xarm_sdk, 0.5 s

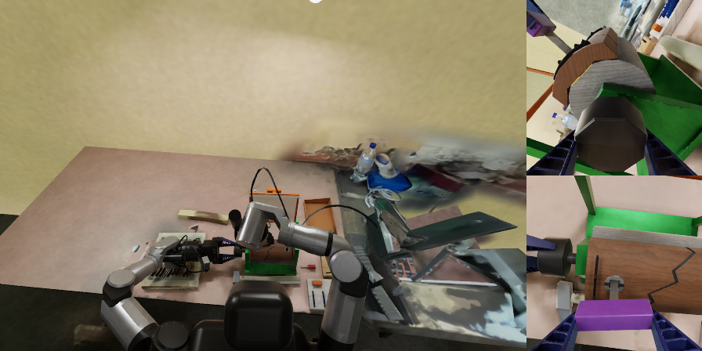R 367 -14 218, 33 -2 -94, 13 -99 6, 60. L 405 72 105, 0 -100 1, -45 -1 -89, 54. Camera -91 -22 1077, 70 -1 -71, 2 -100 3
right.set_servo_cartesian([366.7, -14.0, 217.6, 176.3, -18.9, 8.5])
right.set_gripper_position(491)
left.set_servo_cartesian([404.6, 71.7, 105.2, -89.5, -26.5, 179.9])
left.set_gripper_position(447)

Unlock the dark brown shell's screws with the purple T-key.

right.set_servo_cartesian([361.1, -52.0, 239.9, 179.7, -19.3, 0.7])
right.set_gripper_position(359)
left.set_gripper_position(244)
